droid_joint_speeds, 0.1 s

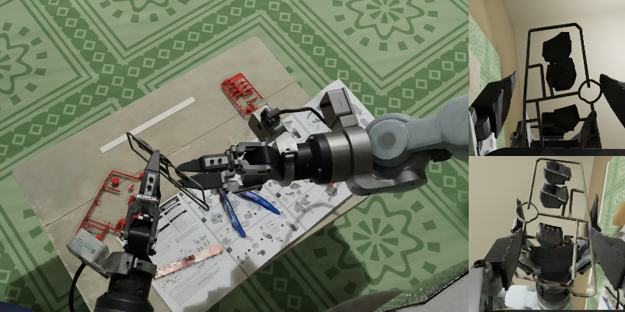R joints -21 37 -56 104 125 -4 -35, 378 63 226, 34 94 10, 16 5 -99, 61. L joints 45 -23 40 -115 -131 -21 39, 408 88 230, 76 -65 10, -17 -5 98, 75. Camera 52 183 950, 39 -23 -89, -51 -86 0

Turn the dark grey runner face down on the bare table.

[0.01, 0.03, 0.02, 0.00, 0.01, 0.01, 0.00, 0.78, 0.00, -0.01, 0.01, 0.03, -0.01, 0.01, 0.05, 0.63]
